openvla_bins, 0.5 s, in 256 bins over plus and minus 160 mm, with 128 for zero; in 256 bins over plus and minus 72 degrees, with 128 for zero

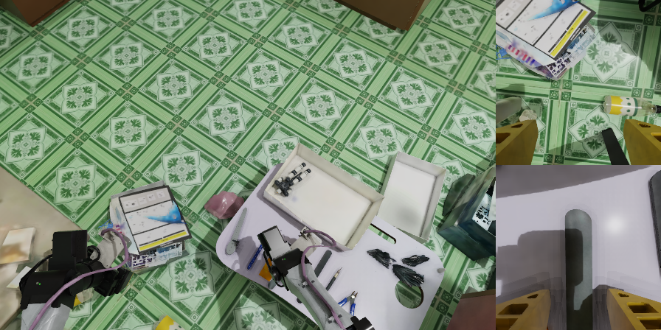R 137 272 1020, 28 12 95, 73 62 -29, 40. L -332 255 872, 16 13 98, 88 44 -20, 60. Camera 1321, 0 -42 -91

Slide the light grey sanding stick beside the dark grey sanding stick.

129 132 132 128 128 128 94 128 128 128 128 128 128 163
